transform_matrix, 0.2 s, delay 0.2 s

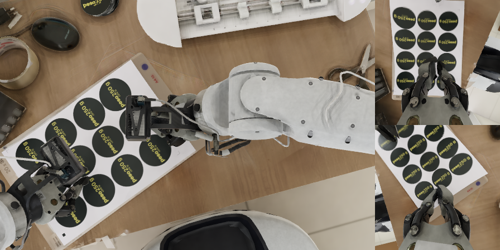R 380 53 43, 17 64 -75, 97 -25 0, 0. L 319 203 47, 26 -62 -74, -92 -39 0, 0. Camera 216 34 904, 17 -5 -98, -26 -97 0
right matrix: 0.187 0.968 0.167 0.380 0.726 -0.250 0.640 0.053 0.662 0.002 -0.750 0.043; gripper: 0.000
left matrix: 0.294 -0.920 0.260 0.319 -0.682 -0.393 -0.617 0.203 0.669 0.004 -0.743 0.047; gripper: 0.000

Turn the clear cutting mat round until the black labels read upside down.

right matrix: 0.194 0.964 0.180 0.360 0.714 -0.265 0.648 0.049 0.673 0.003 -0.740 0.037
left matrix: 0.297 -0.914 0.277 0.326 -0.676 -0.406 -0.615 0.232 0.674 -0.005 -0.738 0.041
